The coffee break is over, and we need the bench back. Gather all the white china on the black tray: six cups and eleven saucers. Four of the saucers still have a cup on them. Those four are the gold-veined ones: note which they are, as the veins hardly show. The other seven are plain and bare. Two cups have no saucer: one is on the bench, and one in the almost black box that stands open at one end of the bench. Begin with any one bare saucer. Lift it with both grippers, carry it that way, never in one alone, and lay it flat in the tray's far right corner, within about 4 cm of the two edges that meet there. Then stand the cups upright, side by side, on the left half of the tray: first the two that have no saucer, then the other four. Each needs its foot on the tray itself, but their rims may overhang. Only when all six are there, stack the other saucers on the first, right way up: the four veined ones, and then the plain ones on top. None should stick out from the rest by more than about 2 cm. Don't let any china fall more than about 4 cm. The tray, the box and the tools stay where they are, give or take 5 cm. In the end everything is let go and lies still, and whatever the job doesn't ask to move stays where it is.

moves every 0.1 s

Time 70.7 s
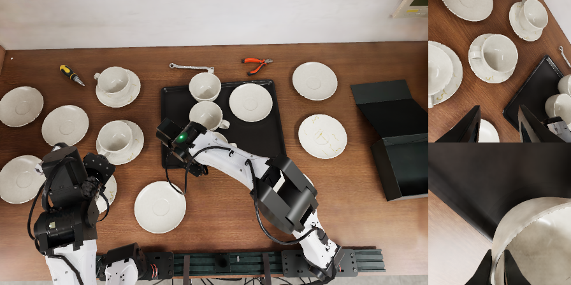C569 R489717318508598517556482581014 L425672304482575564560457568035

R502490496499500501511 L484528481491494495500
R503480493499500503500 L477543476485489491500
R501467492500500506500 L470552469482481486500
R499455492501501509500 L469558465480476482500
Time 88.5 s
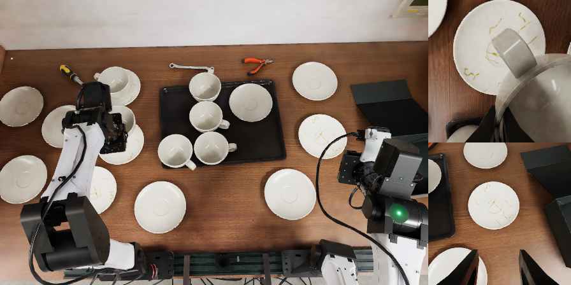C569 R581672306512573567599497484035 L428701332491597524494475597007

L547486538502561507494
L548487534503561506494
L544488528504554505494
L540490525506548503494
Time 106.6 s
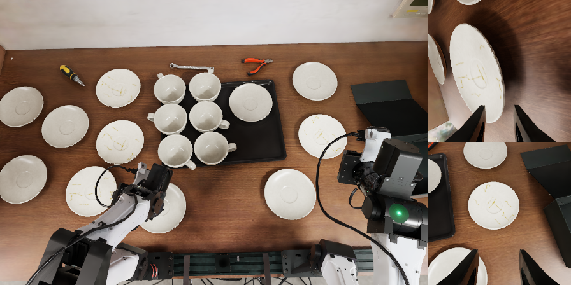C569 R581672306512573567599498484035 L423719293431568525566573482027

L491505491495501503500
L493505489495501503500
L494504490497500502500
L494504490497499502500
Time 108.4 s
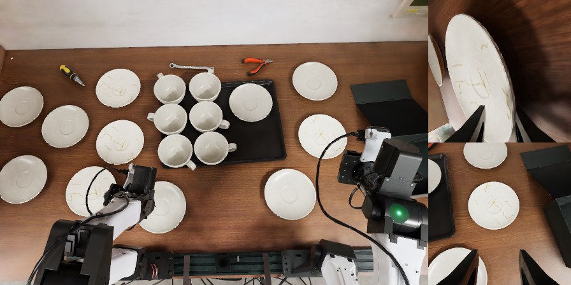C569 R581672306512573567599498484035 L414725293428566523563575483027

L499502500495504499500
L502501502498503499500
L502501502
L503501502
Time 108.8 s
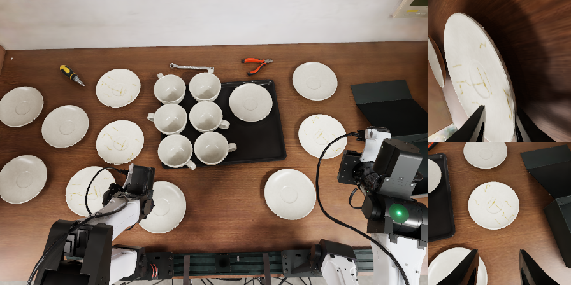C569 R581672306512573567599498484035 L414725293428566523562575479027

L502501501
L502501501
L502501501
L502501501
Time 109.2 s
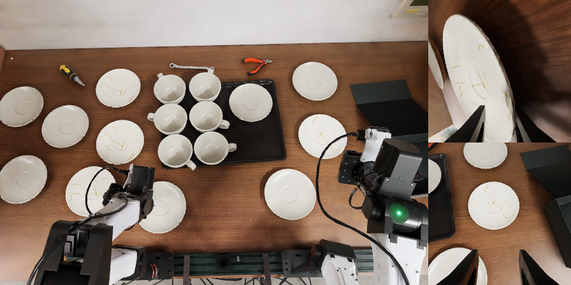C569 R581672306512573567599498484035 L414725293429566523563575478027

hold
hold
hold
hold
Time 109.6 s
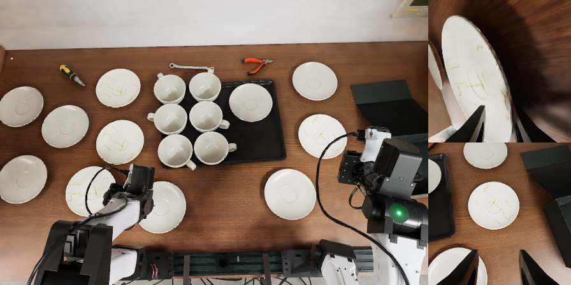C569 R581672306512573567599498484035 L415725293429567523563574478027

L500500500500500500473
L500500500500500500473
L500499500500500500493
L503504499498501497495
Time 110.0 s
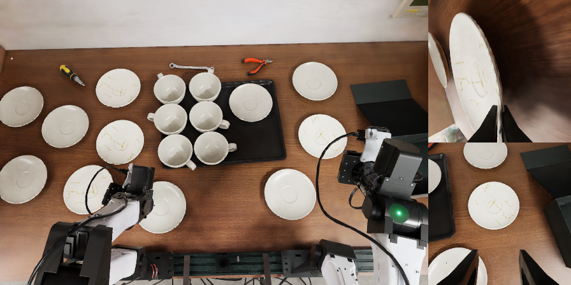C569 R581672306512573567599498484035 L414724293427565524561576480005

L503504499498501497495
L503504499498501497495
L503495505500501497495
L504485511502501497495
L507472513503501497496
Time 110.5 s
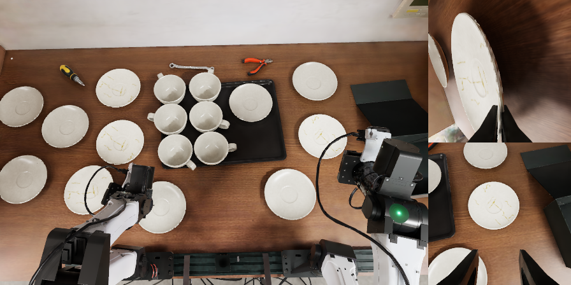C569 R581672306512573567599498484035 L414723293429566523562575479005

L509461515504502498496
L522460520504504501496
L532459527506504504496
L550458536509508504496
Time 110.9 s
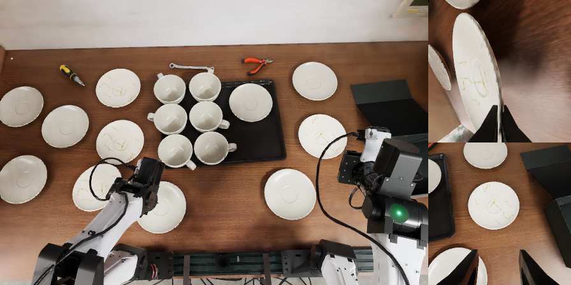C569 R581672306512573567599498484035 L422716293435573521565568466005

L562457540513511503496
L572457545515514502496
L576458546515516501496
L577461548514517501496
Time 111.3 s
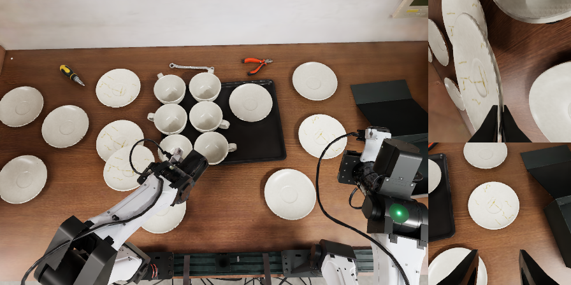C569 R581672306512573567599498484035 L450705304443573536557568453005

L577463549512519500496
L576465553512520500496
L576466556511522501496
L574469559509524503496
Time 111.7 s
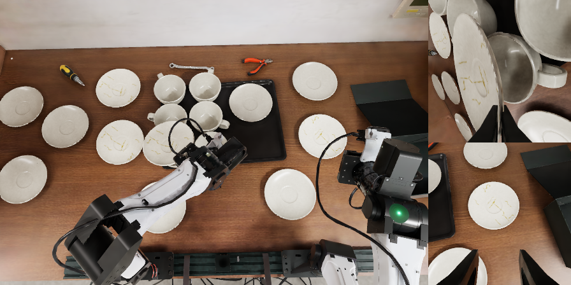C569 R581672306512573567599498484035 L476699319457574551551567445005

L574470560508525504496
L569471560507526505496
L568471560507526506496
L564472561507525506496
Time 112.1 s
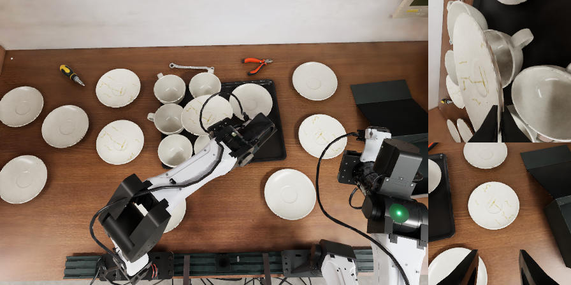C569 R581672306512573567599498484035 L501695337475574562537567435005

L561474562506524506496
L555479556506522506496
L551482550506519505496
L539493541506514504496
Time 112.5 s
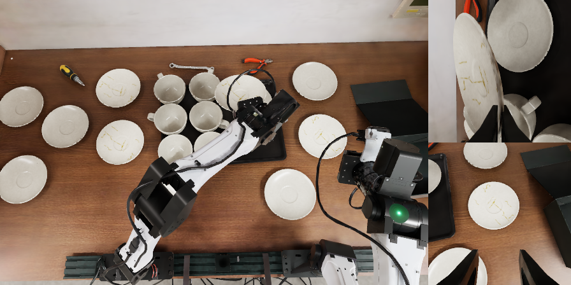C569 R581672306512573567599498484035 L522694351490574566519567428005

L530501536506509503496
L517513527506505503496
L510519522507502502496
L503514515507500502496
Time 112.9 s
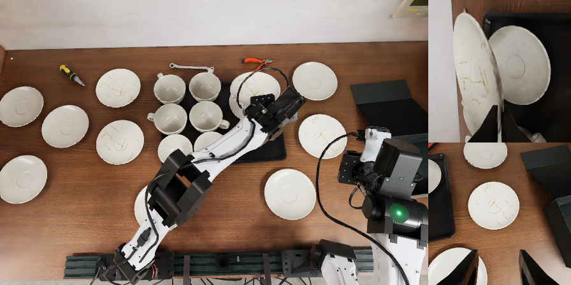C569 R581672306512573567599498484035 L531701357498573568513568427005

L496512509505498504496
L493507507504497505496
L494502508505497504496
L494497508506496503496
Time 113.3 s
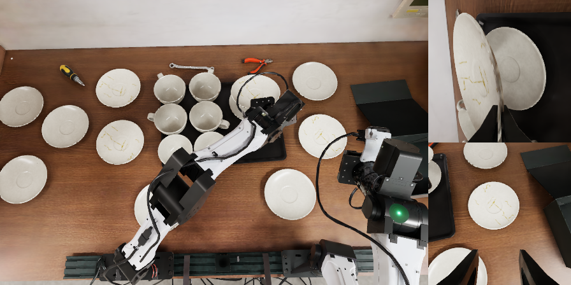C569 R581672306512573567599498484035 L531704357498574567512567427005

L494496508506496503496
L494495508506496503496
L494495508506496503496
L493496507505496503496
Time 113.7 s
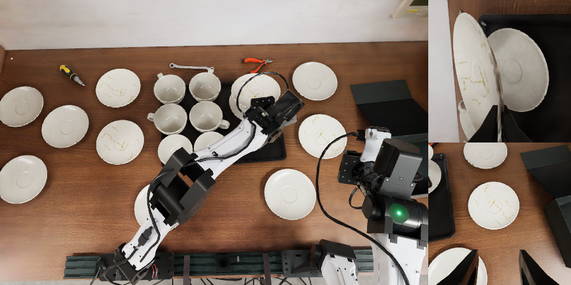C569 R581672306512573567599498484035 L531704358498573569512569428005

L493497506504497503496
L495497504503498503496
L496498503502498502496
L498499502
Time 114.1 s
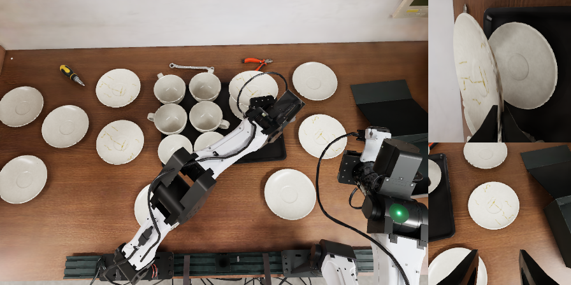C569 R581672306512573567599498484035 L529704359494570571512571431005

hold
L501498501
L501497500
L501497501
L501497501
L501497501
L501497501
L501497501
L501497501
L501503500499500499496
L501509499498500500496
L501521499497501501496
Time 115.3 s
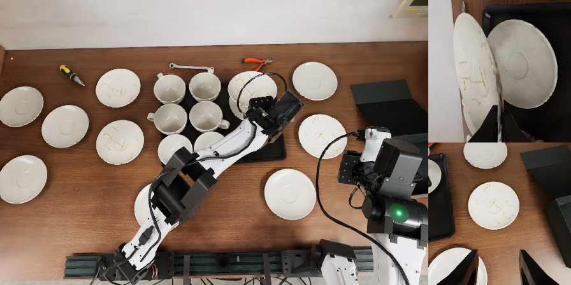C569 R581672306512573567599498484035 L529705359493571571511571430005

L501532498495501503496
L501532499495501503496
L502527499495501502496
L503513500
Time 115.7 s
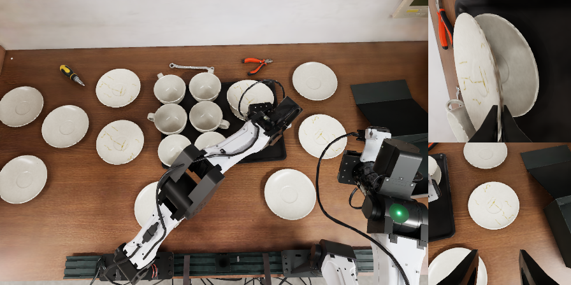C569 R581672306512573567599498484035 L528715358490574567508568427005

L503502501
L503498502
L502499501
L502499501
L502500501
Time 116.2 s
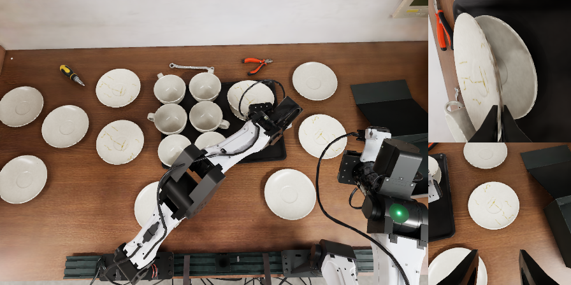C569 R581672306512573567599498484035 L529715358490574567508567427005

L502499501
hold
hold
hold
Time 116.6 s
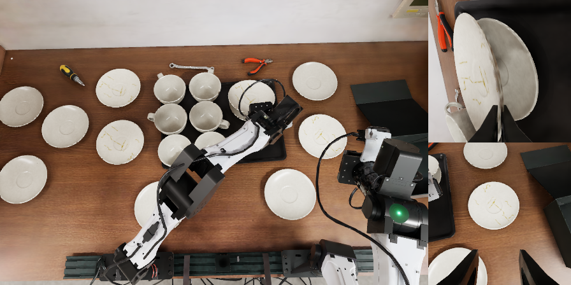C569 R581672306512573567599498484035 L529715359491574567509567426005

hold
hold
L500501500500500500540
L500501499500500500540
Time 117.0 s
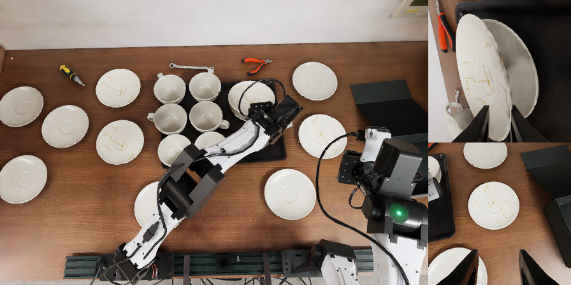C569 R581672306512573567599498484035 L529714359491574567509567426020

L499502499500500500531
L499502499500500501508
L499502499
L499502499
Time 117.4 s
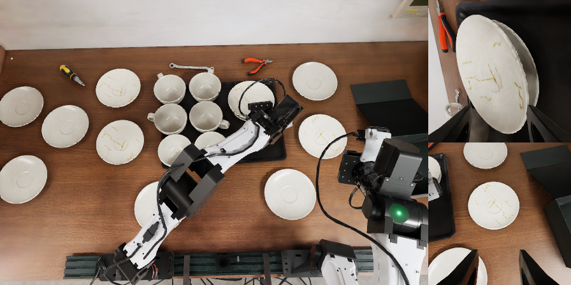C569 R581672306512573567599498484035 L529714359491574567509567427050

L499502499
L499502499
L497495492
L495488485
L498479477500503500500
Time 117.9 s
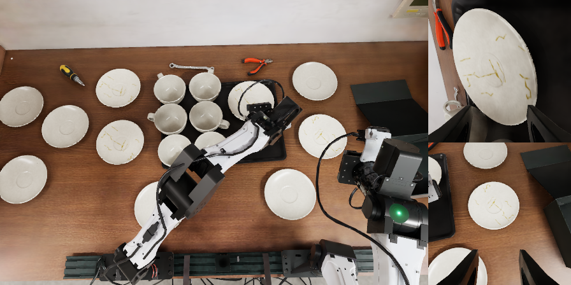C569 R581672306512573567599498484035 L528715358490574566508567426050

L505466472502506498500
L516466473504514497500
L526475473505522498500
L532495467504535501488
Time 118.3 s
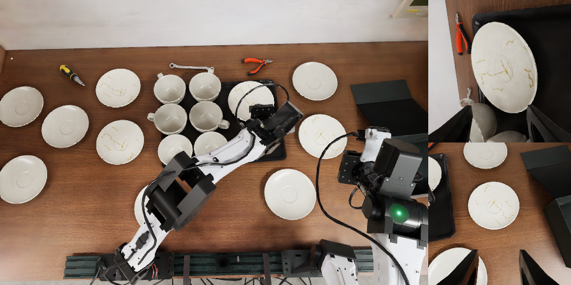C569 R581672306512573567599498484035 L531706353501568573504573432047

L535511462503545504488
L541519456502556506484
L547520452503563506489
L549519451503565504495
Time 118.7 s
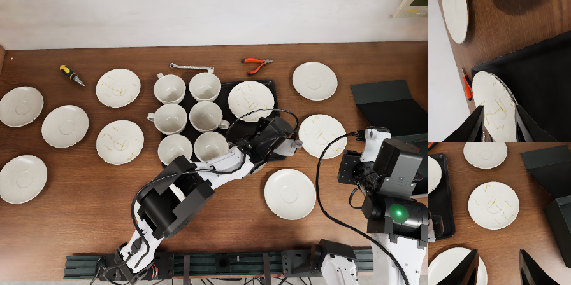C569 R581672306512573567599498484035 L541712346530563571478577441029

L548518451504564502500
L547509456504557499500
L541506464503549498500
L535516474501539499500
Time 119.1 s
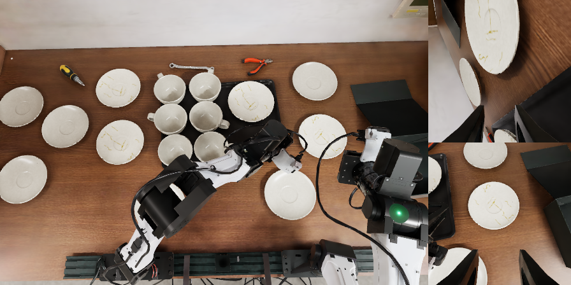C569 R581672306512573567599498484035 L554713336564559550452581466029

L536521485500531499500
L530518490499522498500
L521515491498515498500
L512510491498510499500
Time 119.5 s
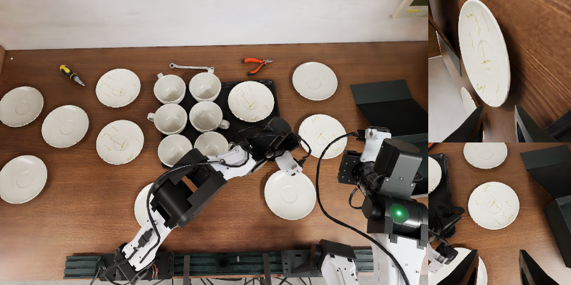C569 R581672306512573567599498484035 L562719334573559536446581477029

L509506492498507499500
L507503492498506499500
L506502492498505499500
L506503492498505499500
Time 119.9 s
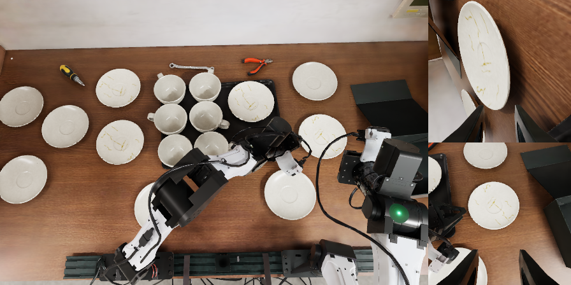C569 R581672306512573567599498484035 L563719334573559535446581478029

L505504492498505499500
L505504493498504499500
L503503494498503499500
L502501496
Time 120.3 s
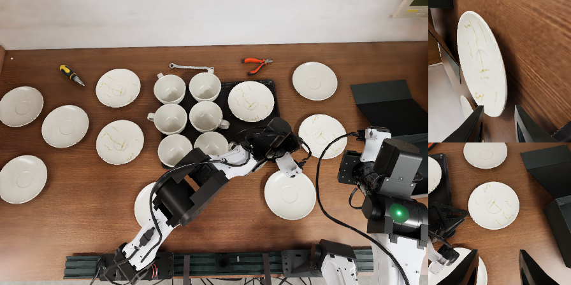C569 R581672306512573567599498484035 L564720333575559531445581478029

L502499498
hold
hold
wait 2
L503505501
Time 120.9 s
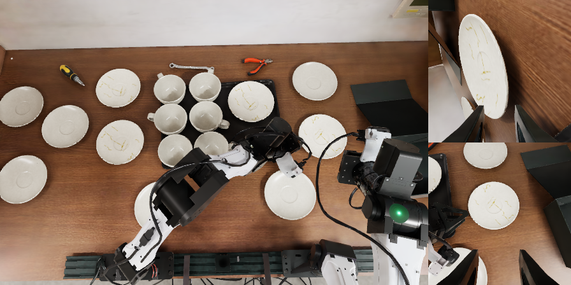C569 R581672306512573567599498484035 L564720332575558530446581479029

L506510501
L512514503
L516516506
L516508506
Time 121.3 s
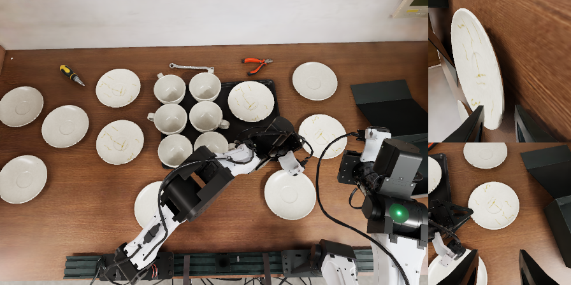C569 R581672306512573567599498484035 L568725335576558530446581479029

L515502503
L510499501
L505499500
L501503499
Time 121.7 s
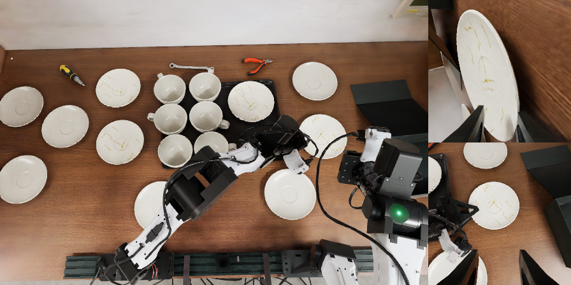C569 R581672306512573567599498484035 L571724336576557530447582480029

L499505499
L499505499
L499504499
L500503499
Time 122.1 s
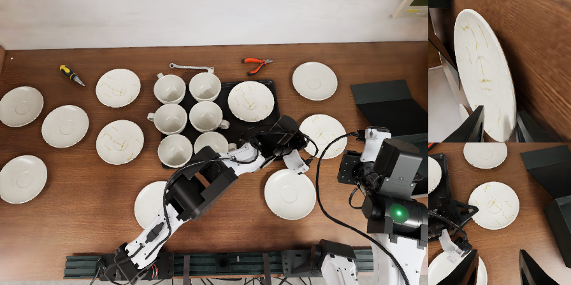C569 R581672306512573567599498484035 L571724336576558530446582479029

L500502499
hold
hold
hold
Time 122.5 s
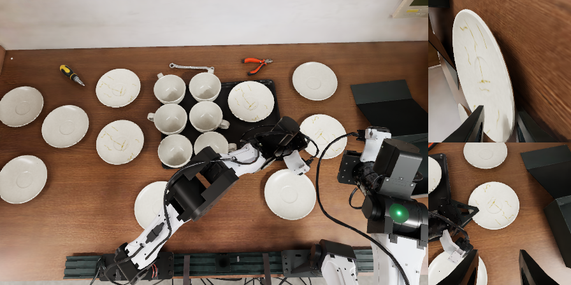C569 R581672306512573567599498484035 L571725336575558531446581478029

hold
L500500500500501501471
L500500500500501501471
L501498501501501500493
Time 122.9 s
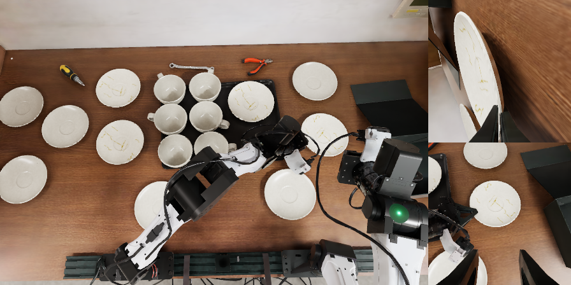C569 R581672306512573567599498484035 L572724336575558531446581478004

L498503499
L498504498
L497504499
L500483501501500499497
L503462503503500497497
L501450505503499497497
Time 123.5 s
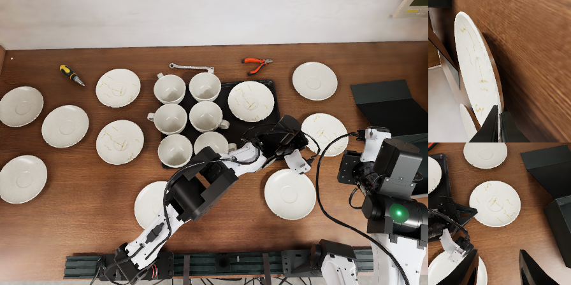C569 R581672306512573567599498484035 L571723335574560530445580478004

L498438507503497496497
L492437521504490495497
L488434534505483493497
L483440549503470494497
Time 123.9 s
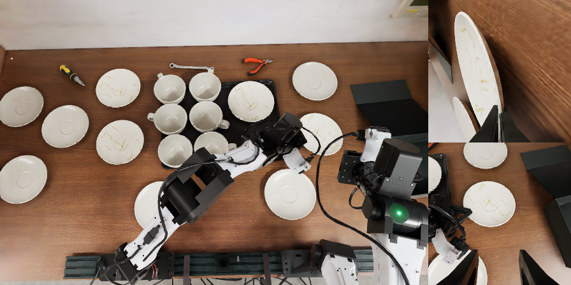C569 R581672306512573567599498484035 L567721336568566533442575470004

L476445564501459496497
L460433568501448495497
L446423567503442493497
L432431550503439493497
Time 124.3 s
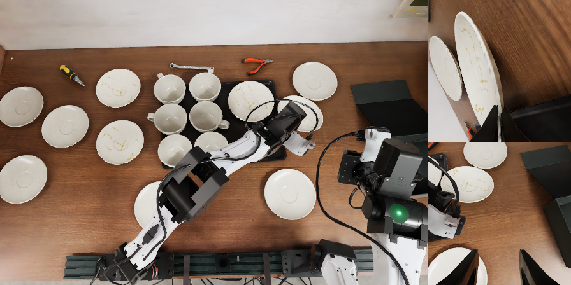C569 R581672306512573567599498484035 L555718349540574553454567442003

L427429536505439492497
L432427528508444490497
L435434525509449490497
L447446526511461490497
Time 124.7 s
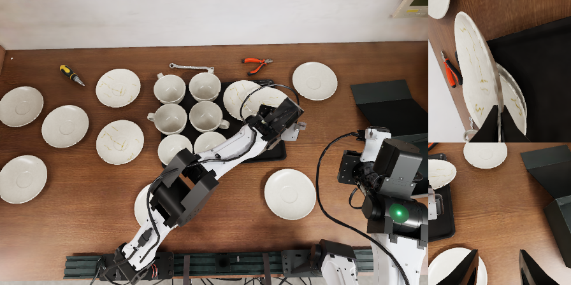C569 R581672306512573567599498484035 L535711353508577563484563424003

L459453526512471489497
L478459521512482490497
L489467512510489492497
L495468508509493493497
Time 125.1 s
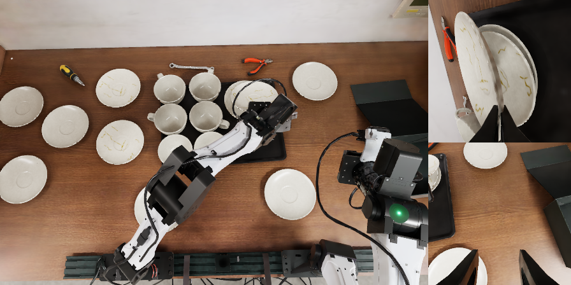C569 R581672306512573567599498484035 L529710357500575566498566425003

L496468507509495494497
L496466508509496495497
L496465507508496495497
L496464508508496495497
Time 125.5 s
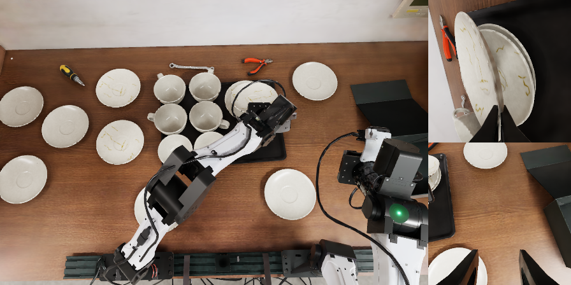C569 R581672306512573567599498484035 L529711357500575566499566425003

L497463508508496495497
L497466507508496495497
L497472506507497496497
L497484504504498498497
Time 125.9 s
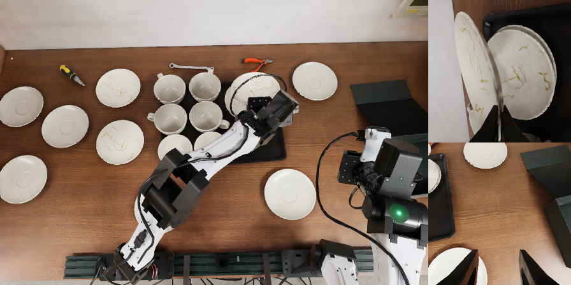C569 R581672306512573567599498484035 L529702358502570572504572430003

L497498501
L498506500
L498507500
L499506500
L499506500
L499505500
L499505500
L500505500
L500505500
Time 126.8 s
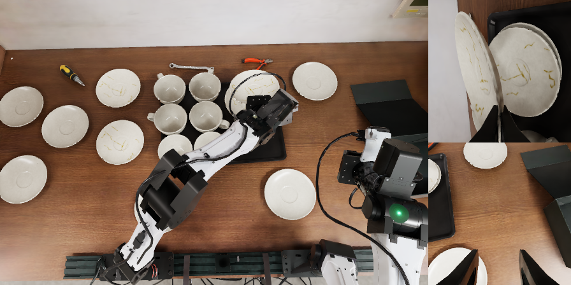C569 R581672306512573567599498484035 L528701359501569572505572431003

L500505500
L501505500
L500510500498500501497
L499515500498500502497
L499526501497500504497
L498535501496500505497
L499534501496500505497
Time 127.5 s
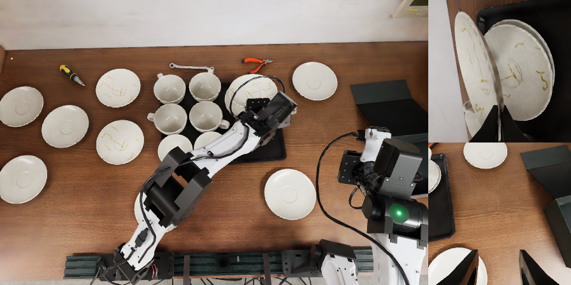C569 R581672306512573567599498484035 L528707359499571570503570429003

L499526501498500504497
L500513502
L501505502
L501504501
